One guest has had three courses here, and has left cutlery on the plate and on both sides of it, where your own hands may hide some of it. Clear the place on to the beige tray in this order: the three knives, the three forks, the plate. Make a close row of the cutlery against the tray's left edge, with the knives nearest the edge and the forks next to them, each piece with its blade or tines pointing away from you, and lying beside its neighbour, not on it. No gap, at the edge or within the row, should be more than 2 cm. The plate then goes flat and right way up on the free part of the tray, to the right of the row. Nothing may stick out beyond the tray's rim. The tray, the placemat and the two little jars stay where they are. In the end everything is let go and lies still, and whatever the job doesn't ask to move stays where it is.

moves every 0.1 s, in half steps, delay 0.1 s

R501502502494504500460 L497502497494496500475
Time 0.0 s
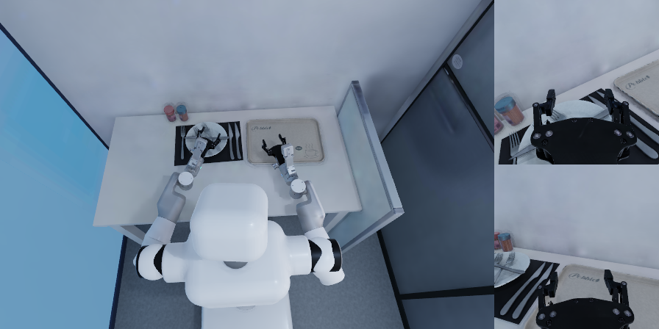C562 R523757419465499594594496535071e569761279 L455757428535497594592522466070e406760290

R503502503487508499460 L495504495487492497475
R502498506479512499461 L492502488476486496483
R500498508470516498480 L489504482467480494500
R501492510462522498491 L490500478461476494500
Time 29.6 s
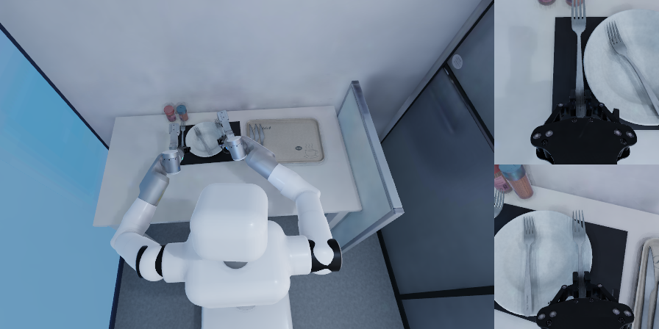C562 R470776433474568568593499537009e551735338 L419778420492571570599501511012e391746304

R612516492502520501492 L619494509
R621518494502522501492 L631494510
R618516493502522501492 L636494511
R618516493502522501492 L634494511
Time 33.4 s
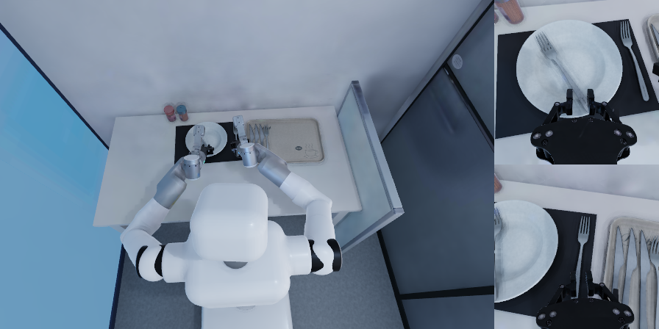C562 R482778430479568570596499529015e558740333 L444773418506564577600498493020e393746304

R374482495496480501500 L368472480507508502500
R377482496496480501500 L368470480509508502500
R392482498498484499500 L379476481507506502500
R402482498499484498500 L389478483505506503500
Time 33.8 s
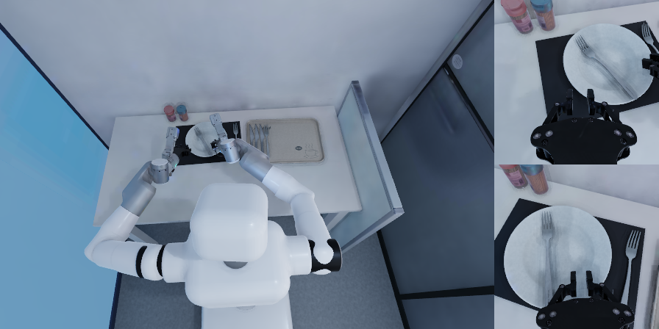C562 R457776429470570565591500542015e543735338 L420767414513559580599498486020e375733291

R427486497499488498500 L418486489
R452490501499494498500 L438492494501500504500
R478494502e487476512 L472496497
R492496500e501484510 L485496500
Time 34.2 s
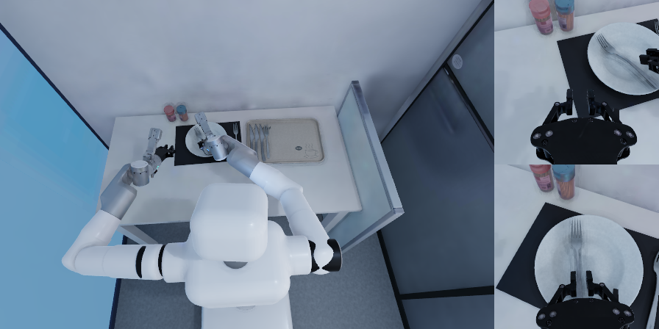C562 R443775427465571561587501549015e533730341 L405764412514558580599500483020e367723284

R504494507
R505498505
R503498503
R503498503
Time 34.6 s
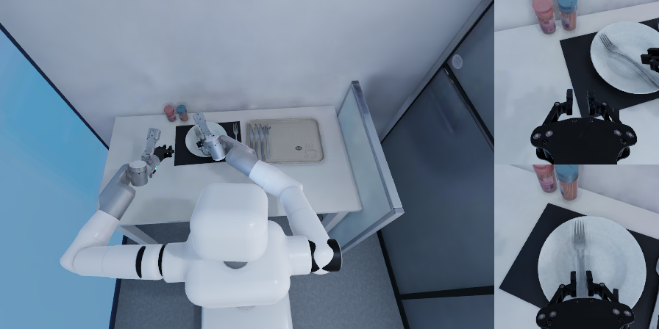C562 R443774428466571562587500549015e532728342 L405764412514558580599500483020e367722284

hold
hold
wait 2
R502514501500498500506
R502528501500498500506
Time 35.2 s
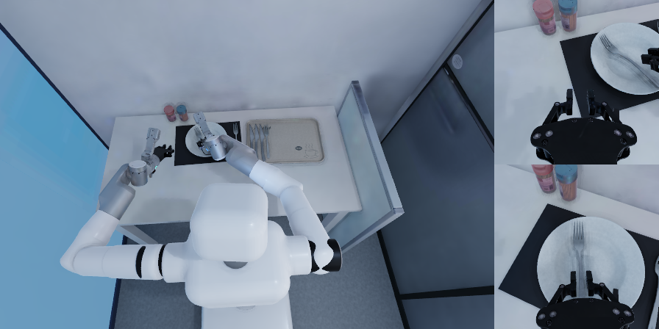C562 R444774428465571562587500549016e533728342 L405764412514558580599500483020e367722284

R504540501
R501548498
R498538494
R496526493
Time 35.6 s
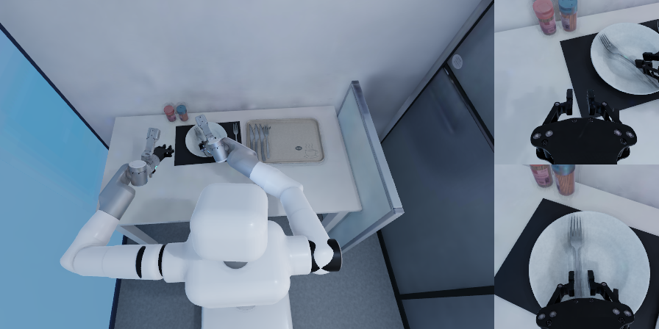C562 R445781429466570562587500549020e533729342 L405764412514558580599500483020e367722284

R495516495e502492506
R495516495e502490506
R501504502
hold
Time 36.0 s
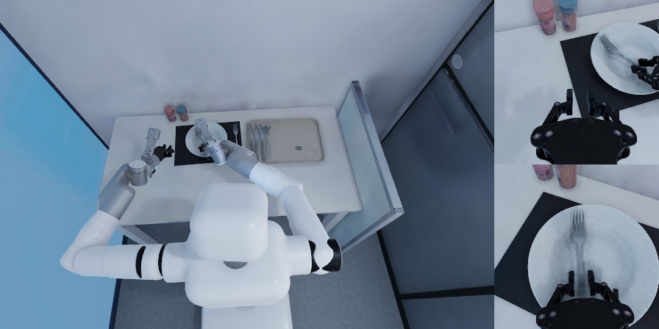C562 R444784428465571562587500549020e532728342 L405764412514558580599500483020e367722284

hold
hold
R500500500500500500480
R500502500500500500480
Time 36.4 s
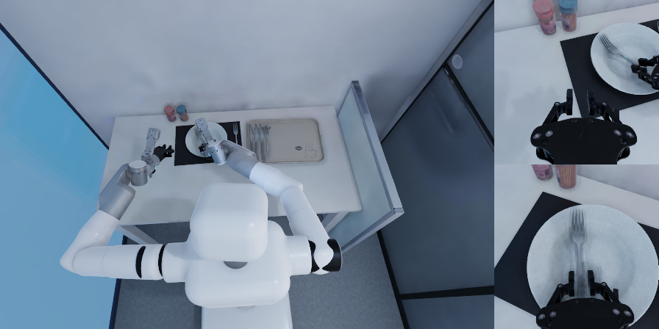C562 R444784428465571562587500549016e532728342 L405764412514558580599500483020e367722284

R499502498500500500489
R500500500500500500492
R500500500500500500492
R500502500500500500492
R502482499500502500492
R502464499
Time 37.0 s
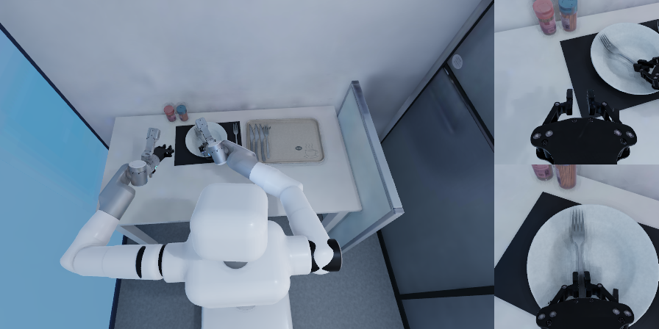C562 R444784428466571562587500549009e533728342 L405764412514558580599500483020e367722284

R534454501502510501492
R568456506505518503492
R594482503502518501492
R602500501501514502492
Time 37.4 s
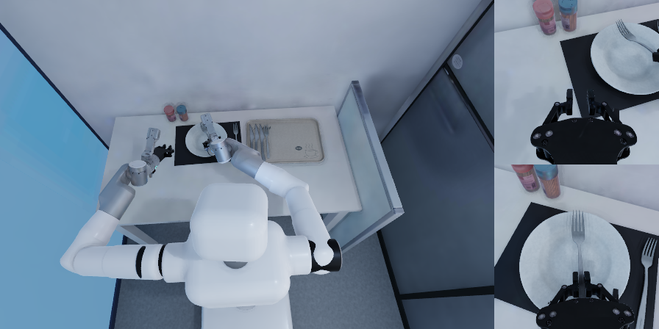C562 R453776429471569566591499541009e540730342 L405764412514558580599500483020e367722284

R619510503501516502492
R632512503502520501492
R638514504502520501492
R637514502502520501492
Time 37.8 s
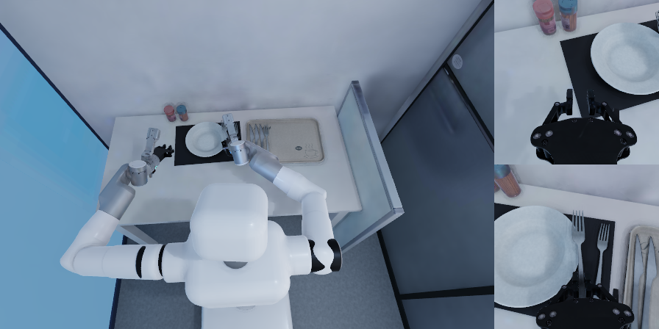C562 R477777430478568570595500530009e557735337 L405764412514558580599500483020e367722284

R640514503504520501492
R637514502502520499492
R631514502502520499492
R623512504502518501492
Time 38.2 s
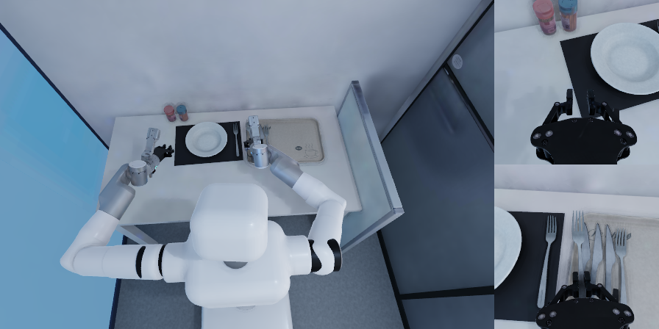C562 R504779431488566574599500516009e573737330 L405764412514558580599500483020e367722284

R615522502502516501492
R608528502502516499492
R572540499502512499492e520514468
R541548499500506500492e504518476
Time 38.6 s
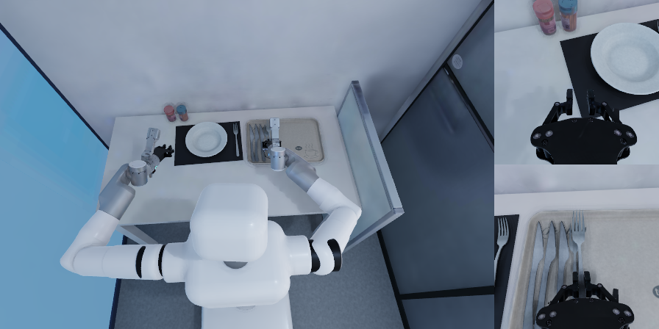C562 R526783432496564577600500505009e583737324 L405764412514558580599500483020e367722284

R513550494
R501538496
R491520498
R489512497
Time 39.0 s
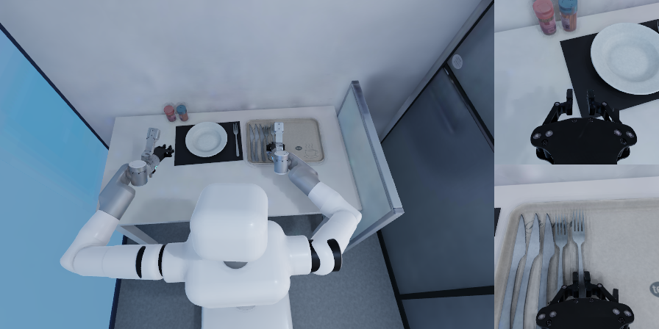C562 R529790432498564576600500503009e583739321 L405764412514558580599500483020e367722284

R491504498
R494504500
hold
hold
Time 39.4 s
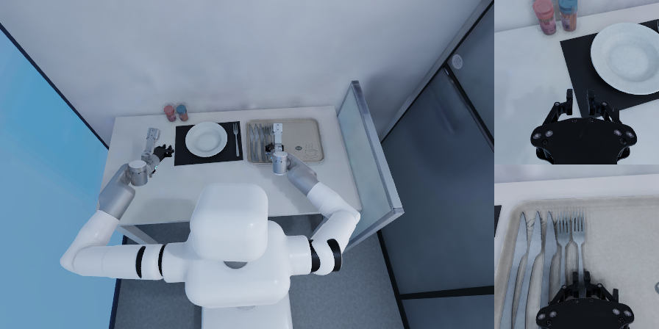C562 R528791432498565576600500503009e582739321 L405764412514558580599500483020e367722284

hold
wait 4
R500500500500500500514
R500498500500500500506
hold
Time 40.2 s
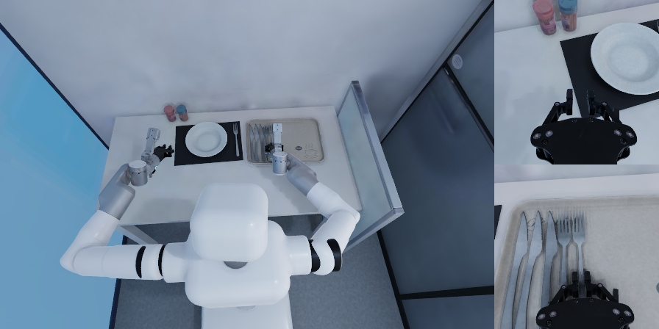C562 R528791432497565576600500503013e582739321 L405764412514558580599500483020e367722284

hold
R500482500
R499466498
R468450505498498501500
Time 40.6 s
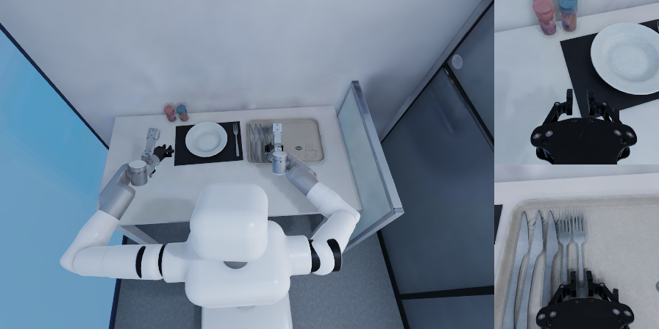C562 R528790431497565576600500503015e581739322 L405764412514558580599500483020e367722284

R440446508496496499500
R405456509498494501500
R395470510498494501500
R382488507494494502500
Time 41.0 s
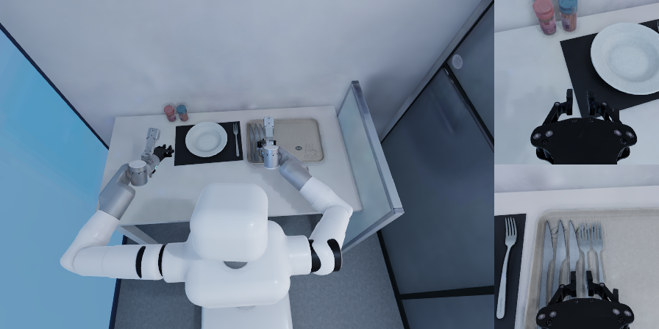C562 R516782432497567574600499505015e574739327 L405764412514558580599500483020e367722284

R372488510496494501500
R376488509496494501500e399502532
R386488508496494501500e404496526
R417492506
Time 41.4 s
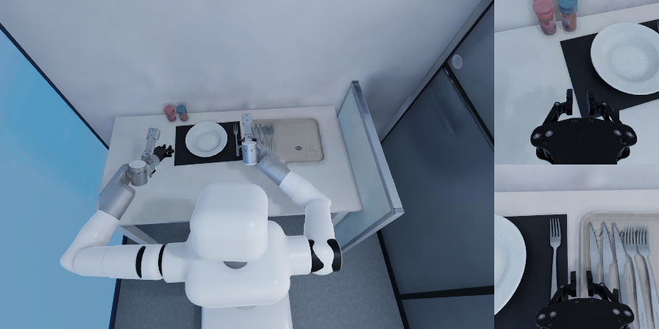C562 R492781434494570572600500509015e558740334 L405764412514558580599500483020e367722284

R443492505498498499500
R474496503
R488496501
R501498502
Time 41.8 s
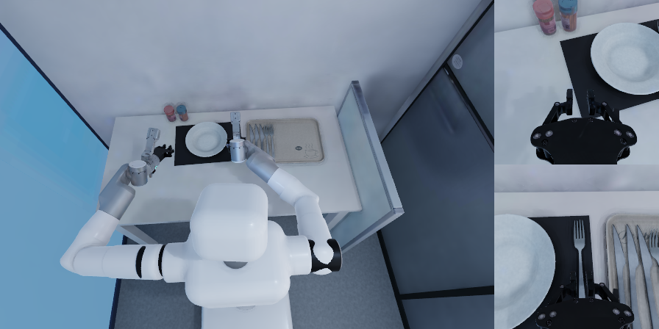C562 R482780434493571570600500510015e548738336 L405764412514558580599500483020e367722284

hold
hold
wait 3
R500516500500500500506
R502532501500500500506
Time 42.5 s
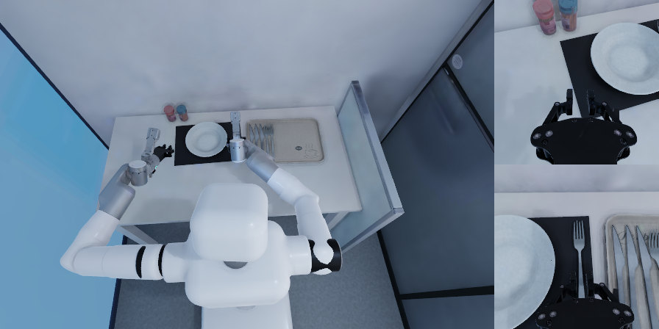C562 R482780434493571570600500510016e548738336 L405764412514558580599500483020e367722284

R502548499
R499556498
R499544496
R498530494
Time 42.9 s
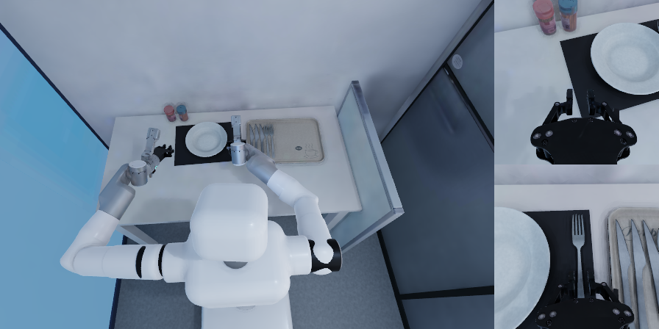C562 R483788435493571571600500510020e547739336 L405764412514558580599500483020e367722284

R497520497
R497518497
R499512498e505494505
R499506498e505494505
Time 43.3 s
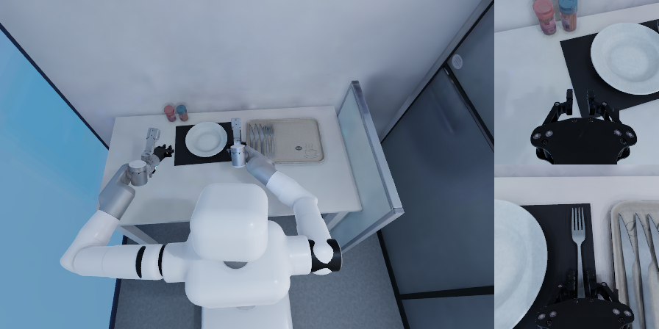C562 R482792434493571570600500510020e547740335 L405764412514558580599500483020e367722284

R503498503
hold
hold
R502500501501500502480
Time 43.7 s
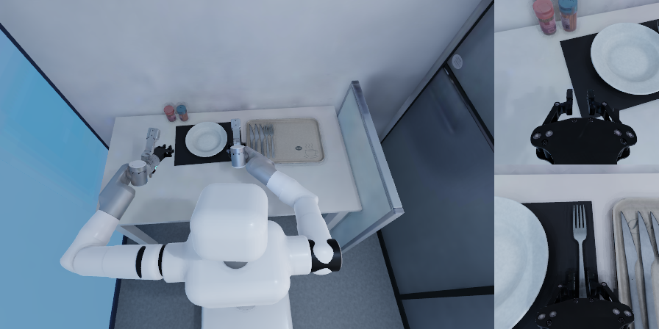C562 R482792434493571570599500510020e547739336 L405764412514558580599500483020e367722284

R502500501501500502480
R502500499500500500489
R498500499500500500492
R498500499500500500492
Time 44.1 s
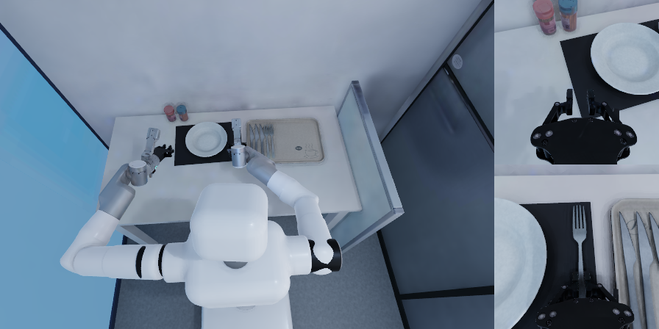C562 R483792434493571570600500510009e548739336 L405764412514558580599500483020e367722284

R498500499500500500492
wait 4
R500484500
R502468499
R534454501
R567448502500504500492
R596464503
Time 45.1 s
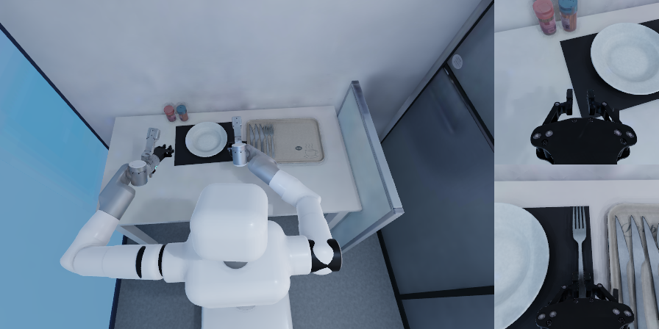C562 R488785434494571570600500509009e554739335 L405764412514558580599500483020e367722284

R601482497
R621496496500504500492
R633498495
R631500495
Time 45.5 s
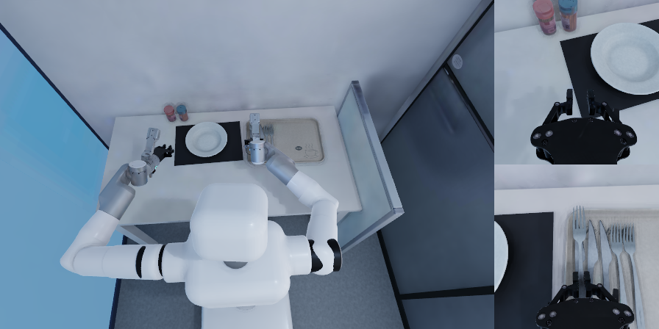C562 R506782433494571570600501508009e567738331 L405764412514558580599500483020e367722284

R623502495499504498492
R611512495e562496460
R602522493499504498492e551498459
R569538494
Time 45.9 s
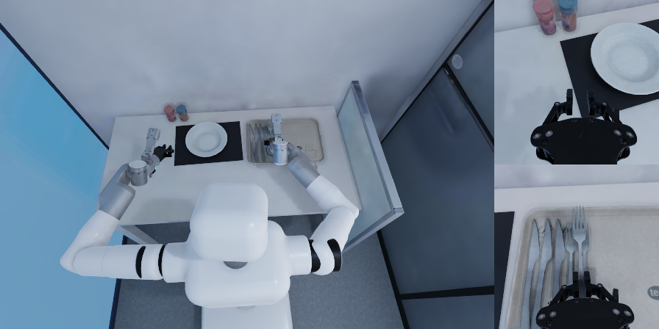C562 R528782433495571571600501506009e581737324 L405764412514558580599500483020e367722284

R538542496
R514540496
R508534498
R499520498
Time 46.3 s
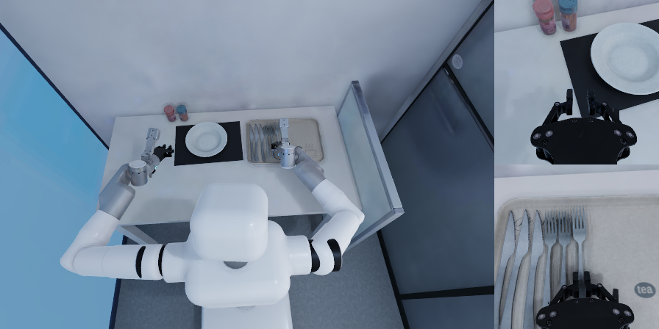C562 R535789432496571571600500505009e585737321 L405764412514558580599500483020e367722284

R493512498
R496506499
hold
hold
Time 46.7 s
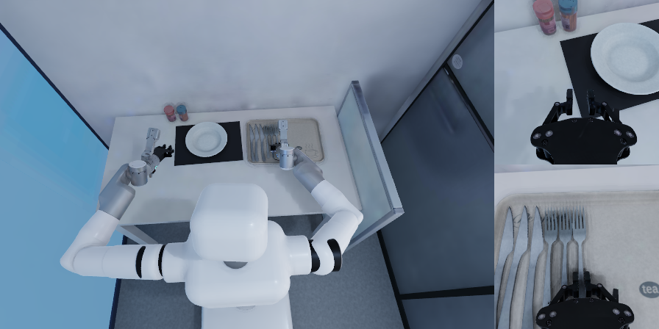C562 R534791432496571570600500505009e584738321 L405764412514558580599500483020e367722284

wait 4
R500498500500500500514
R500498500500500500506
hold
hold
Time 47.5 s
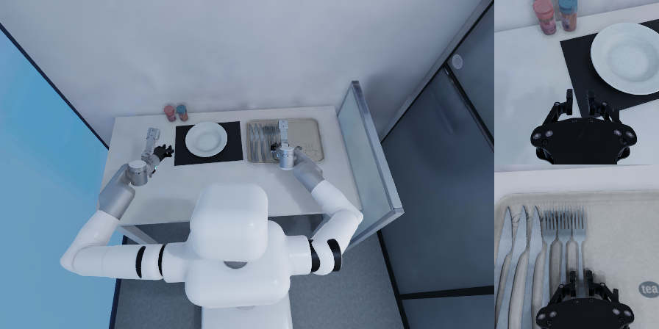C562 R534791432497571570600500505016e584738321 L405764412514558580599500483020e367722284

R500484500502500499500
R500470500501498498500
R494454500508484485500
R492440500515474477500
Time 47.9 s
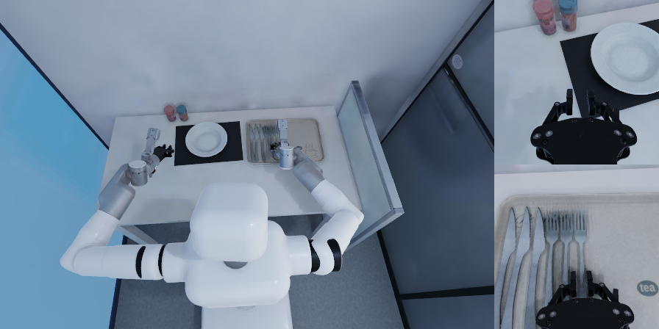C562 R534788431497570571600497507015e585737321 L405764412514558580599500483020e367722284

R475446492515468473500
R466452491517468471500
R445466482519466470500
R434474477519466470500
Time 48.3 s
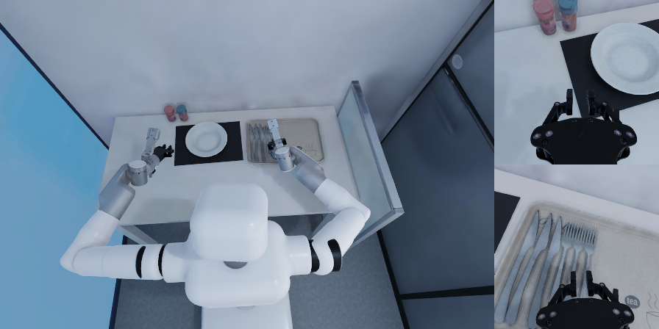C562 R528778430493562578593476527015e589733322 L405764412514558580599500483020e367722284

R417490469516462467500
R406494468517460464500
R397496464520458466500
R394496463520458466500e472498526
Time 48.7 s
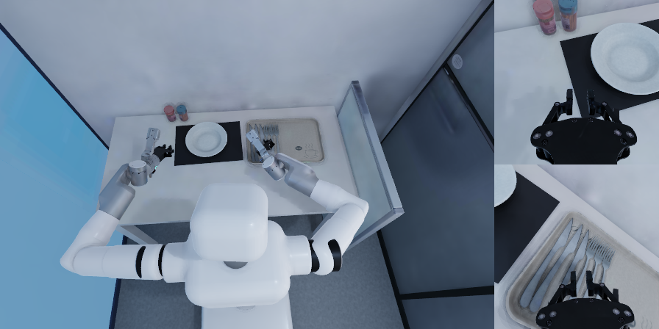C562 R512776424486554583574450545015e587730326 L405764412514558580599500483020e367722284

R397496464519458464500e469494529
R396498462519458464500
R399496465521458463500
R397494466521458463500
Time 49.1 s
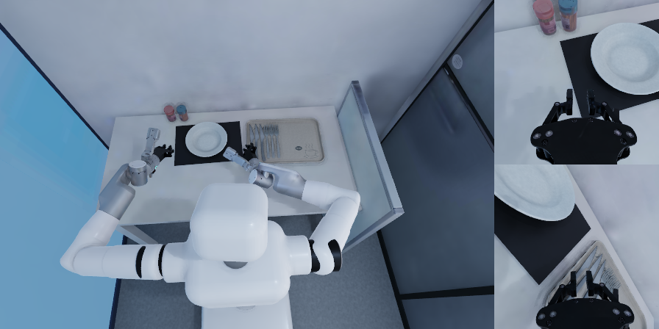C562 R492776417474547585543427553015e581728332 L405764412514558580599500483020e367722284

R402494469520462466500
R407494471520464468500
R422500480519466470500
R434506487515470473500
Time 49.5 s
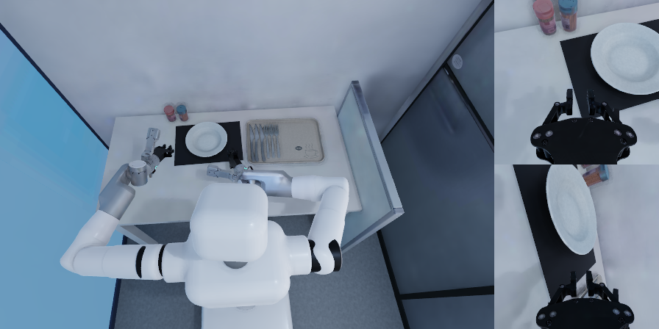C562 R471776409461543582505413548015e571722341 L405764412514558580599500483020e367722284

R448516500515472473500
R455524508516472475500
R473524514513478480500
R486520516508484485500
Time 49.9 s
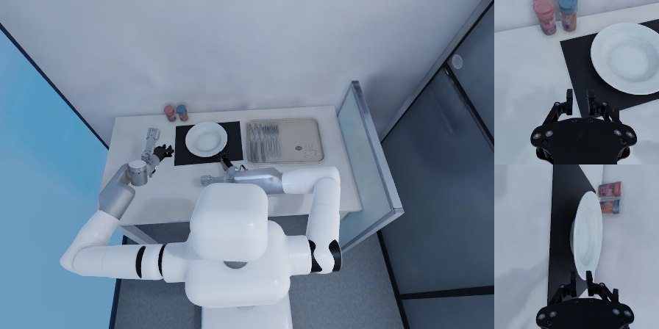C562 R462780409454542578484409539015e564716346 L405764412514558580599500483020e367722284

R495510512504492491500
R500502506
hold
hold
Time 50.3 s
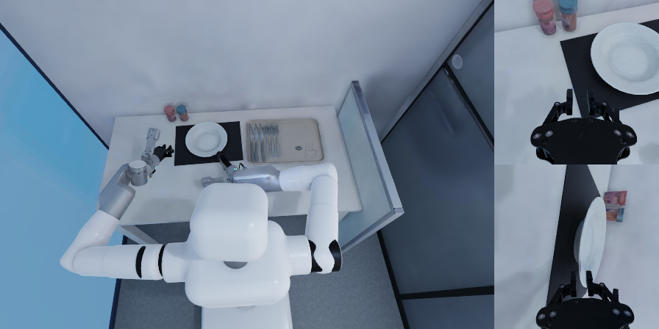C562 R461782411452543576477410536015e561714348 L405764412514558580599500483020e367722284

R503498503
R503498503
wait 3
R493506512500502500506
R486512525500502500506
R478518527501500502505
R476520527
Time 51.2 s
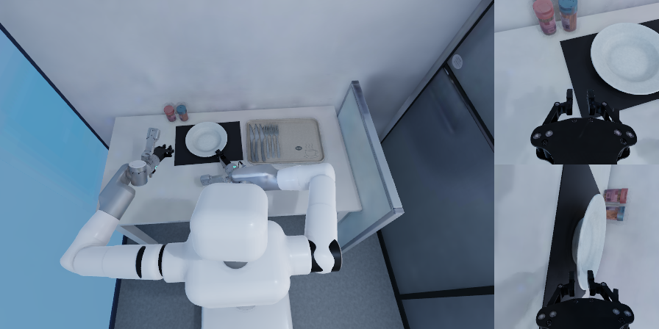C562 R460783414453542577477409536020e558715348 L405764412514558580599500483020e367722284

R478520525
R479516522
R489510511
R494504502
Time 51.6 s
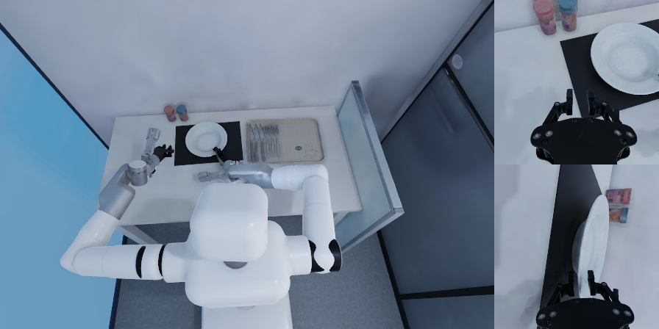C562 R456787420453542577478409535021e553717348 L405764412514558580599500483020e367722284

R495504497
R495504495
R496502495
R497500497
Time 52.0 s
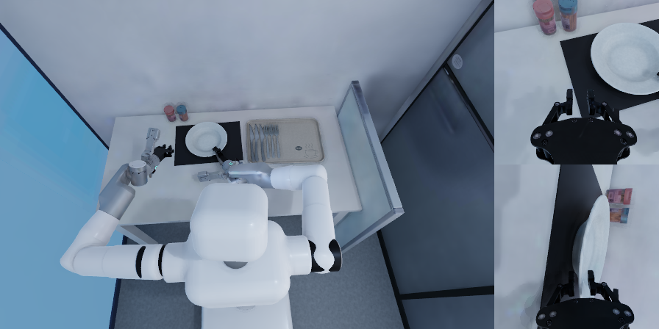C562 R456787420453542577478409536021e553717348 L405764412514558580599500483020e367722284

hold
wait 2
R500502500500500500480
R500500500500500500480
R500500500500500500489
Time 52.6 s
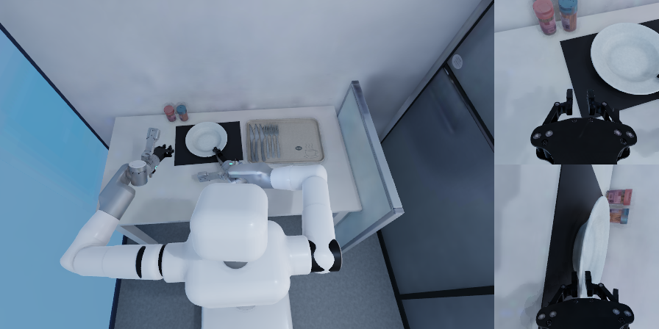C562 R456787420452542577478409536010e553717348 L405764412514558580599500483020e367722284

R500502500500500500494
R500502500500500500494
R500502500500500500494
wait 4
R502484499505500503494
R500468500510500508494
R508448500510502508494
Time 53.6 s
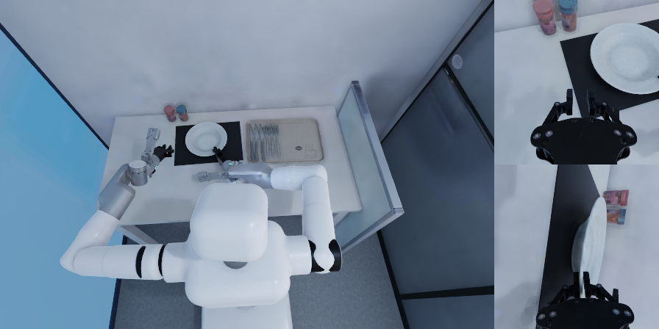C562 R455786419451540578479408534006e554717348 L405764412514558580599500483020e367722284

R516432504510506506495
R546430510509508504495
R572436513507508502495
R599460514504510501495
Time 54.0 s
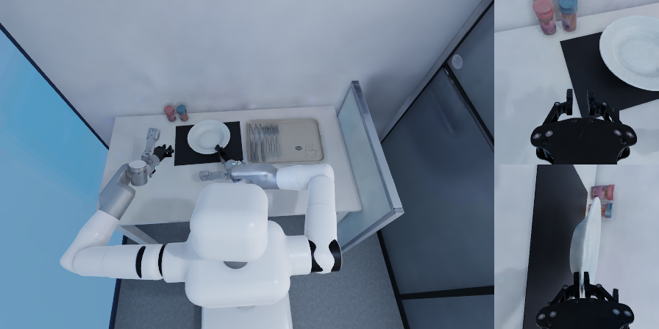C562 R461778418453536581482407532006e560715347 L405764412514558580599500483020e367722284

R608472514504510501495
R613482511504510501495
R615482512506510500495e585494462
R613480513506510500495e582494457
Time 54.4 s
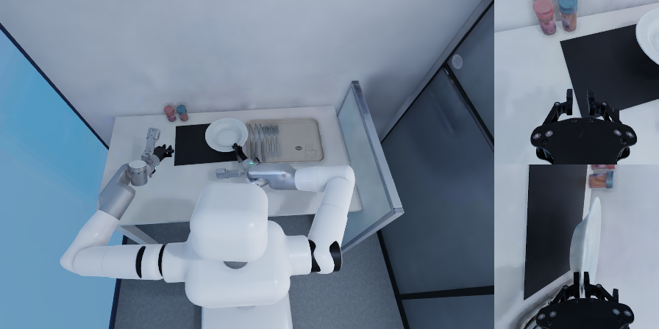C562 R485775419459536584484407532006e578711342 L405764412514558580599500483020e367722284

R616486508503512503495
R614486508502510501495
R614484508504510501495
R617482510504510501495
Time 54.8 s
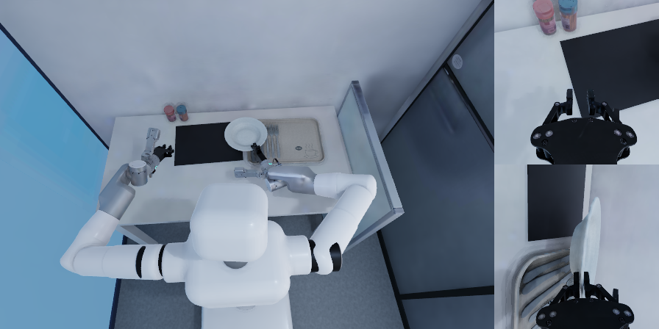C562 R505776419464537586486407534006e590709334 L405764412514558580599500483020e367722284

R615480512506510500495
R617478512506512500495
R615478512506512500495
R615480512506510500495
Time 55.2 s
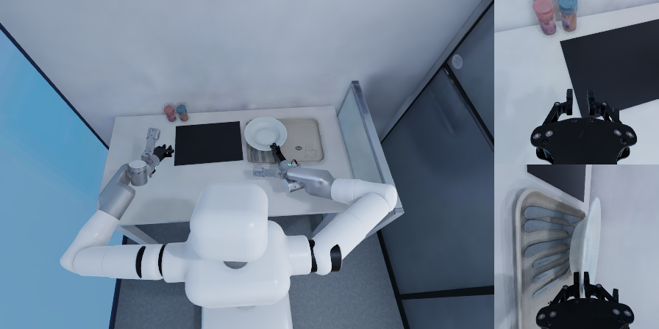C562 R528776419470537588489407535006e601705324 L405764412514558580599500483020e367722284

R615480512506510500495e541488439
R620480513506512498495e537490438
R621484510504512499495
R608490508504510499495
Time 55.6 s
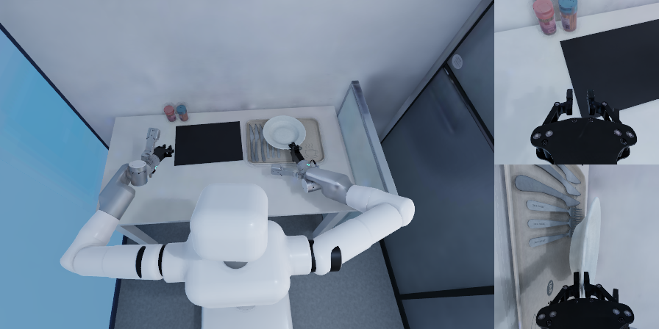C562 R549776420476536590491407535006e609703314 L405764412514558580599500483020e367722284

R594490510504510499495
R560504508502506499495
R538514508
R516506506
